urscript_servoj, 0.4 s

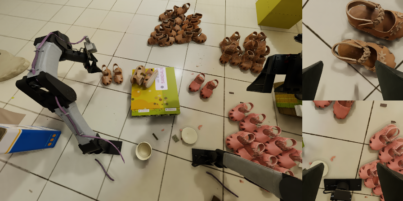R joints -11 85 112 -87 -4 -10, 277 -354 310, 50 -2 -87, 1 -100 2, 87. L joints 23 138 134 -73 42 79, 501 427 116, 42 -55 -73, -85 -51 -10, 87. Camera 93 8 612, 34 7 -94, 9 -100 -4
servoj([-0.1844, 1.4885, 1.9471, -1.5168, -0.0760, -0.1791]) # right
rq_move(0) # right
servoj([0.3984, 2.4004, 2.3323, -1.2720, 0.7297, 1.3798]) # left
rq_move(1) # left

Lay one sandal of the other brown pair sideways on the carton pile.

servoj([0.3894, 2.4140, 2.3221, -1.2599, 0.7814, 1.3957]) # left
rq_move(0) # left
